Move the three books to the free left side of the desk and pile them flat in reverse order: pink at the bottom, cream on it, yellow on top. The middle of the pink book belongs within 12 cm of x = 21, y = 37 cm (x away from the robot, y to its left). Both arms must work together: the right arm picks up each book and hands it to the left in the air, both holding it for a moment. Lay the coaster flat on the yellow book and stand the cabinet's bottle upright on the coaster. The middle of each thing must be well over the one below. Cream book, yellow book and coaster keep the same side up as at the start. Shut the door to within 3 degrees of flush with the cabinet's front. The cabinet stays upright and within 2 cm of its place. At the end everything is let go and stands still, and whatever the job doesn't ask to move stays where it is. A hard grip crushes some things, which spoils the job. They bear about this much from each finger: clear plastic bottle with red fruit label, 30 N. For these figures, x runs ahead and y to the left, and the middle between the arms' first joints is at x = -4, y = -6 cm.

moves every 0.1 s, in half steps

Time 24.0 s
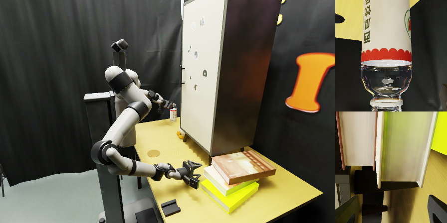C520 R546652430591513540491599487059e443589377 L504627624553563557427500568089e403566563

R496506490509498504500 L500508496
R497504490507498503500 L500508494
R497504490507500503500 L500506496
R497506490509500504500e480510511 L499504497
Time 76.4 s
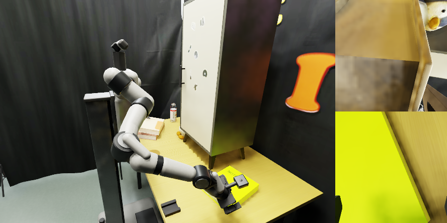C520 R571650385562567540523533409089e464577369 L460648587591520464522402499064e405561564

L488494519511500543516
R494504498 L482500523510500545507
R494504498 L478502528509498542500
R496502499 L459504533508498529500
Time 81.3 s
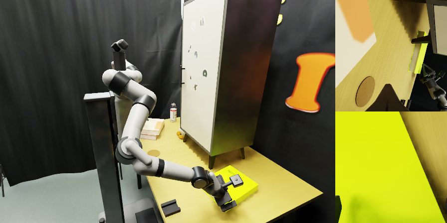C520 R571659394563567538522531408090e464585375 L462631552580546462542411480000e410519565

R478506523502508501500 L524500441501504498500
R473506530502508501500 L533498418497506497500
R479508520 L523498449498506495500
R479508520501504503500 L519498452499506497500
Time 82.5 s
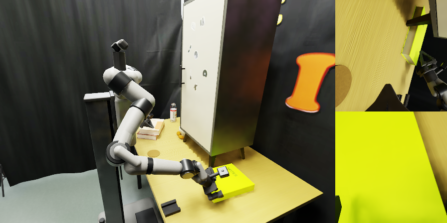C520 R563658405569566530512530405090e453591380 L475633520579545458539411478000e408531567

R474508522501506503500 L532508442501504498500
R469508529499506502500 L540506421496504499500
R477510521 L529500449
R484508487e480510513 L531504454
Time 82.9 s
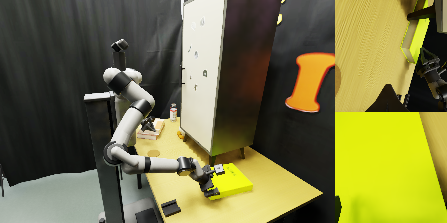C520 R560657408569566528510530405090e450593381 L479635510578546457541411478000e407541566

R486504455e477506508 L540512449
R484502438 L549512431500504496500e513576488
R489504463 L533504455e516544491
R487508467497496503460 L542504465502504494500
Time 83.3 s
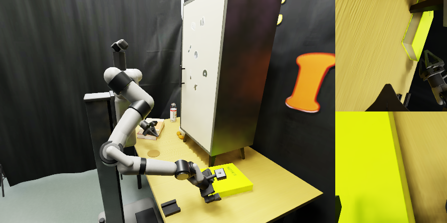C520 R559656400570566528510530405083e446593382 L485638499577547456542412478000e408552565

R490506461496490500460 L556512462504502495500
R492504445493490497460e491490490 L556518441
R493504465494494498460e491500501 L536508458
R497506486495490496461 L538512466501500496500
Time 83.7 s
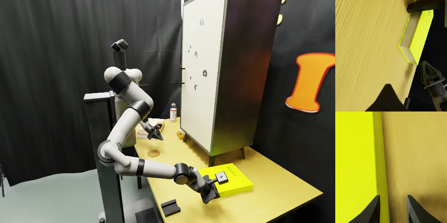C520 R559656393569566530517526405012e446591380 L493642491576547456541412477000e411564561

R499510493491484494478 L545522462
R499510491488480493500 L557522445501500498500
R498508495491488496500 L539508462
R499508497491488496500e499504504 L539510466
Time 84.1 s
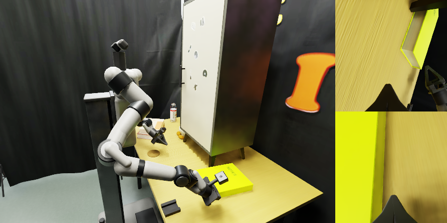C520 R559657392568565533527520406000e447589378 L500645484576548456542412477000e414574557

R500508500490482494500e500504504 L545522462503498499500
R502508501490482492500 L556524447
R504504500494488493500 L540506460
R504504501493486495500 L539510466501500496500
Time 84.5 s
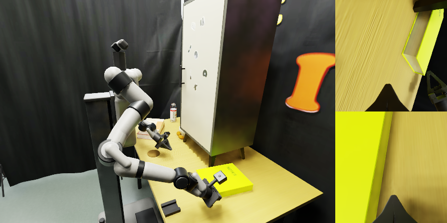C520 R559658392567564537539512409000e447589378 L507651476576549458544413477000e420585549

R504504500490482492500 L546522460
R504506500489480491500e506500500 L558522446503500499500
R501506498493488495500e501506507 L542506461
R504504501494488493500 L543504463
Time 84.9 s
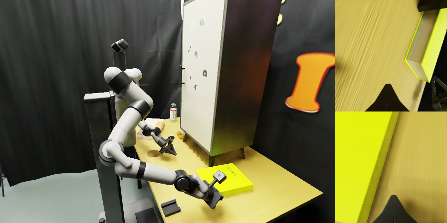C520 R560659391566564540550504413000e448589377 L515656469576551459545414476000e426592541

R506504502490482492500 L550514462e549522464
R504508500488480493500 L557514454501500498500e558522459
R507504499487474490500 L566500453
R508504501484468487500e519498497 L569500457
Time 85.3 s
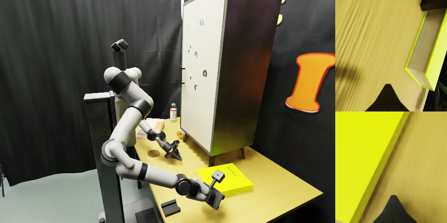C520 R561660391563564545563493423000e451588376 L524660461575552460545414475000e435596533

R507508499482468486500e520500499 L569500457
R508506501484470487500 L572496460
R503506503490482494500 L549490474
R506502500491484494500 L544490477e546492482
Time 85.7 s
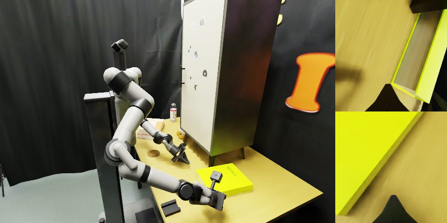C520 R562661391559564549574481435000e455587376 L534661455575552460546414476000e443598525

R506502500490480492500 L544498477e549490479
R505504498489480491500 L549492474
R502502501493488495500 L534484479
R501500503499494497500 L530486484
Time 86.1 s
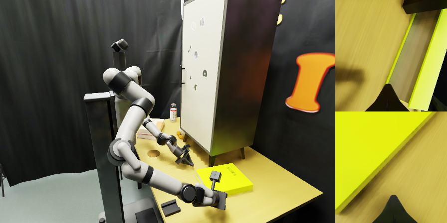C520 R563662391557564551579475444000e457587375 L540661450575552459545414475000e449597522

Re498506506 L528494490
Re495508507 L528496490e532488491
L528488485e533484492
L526486489
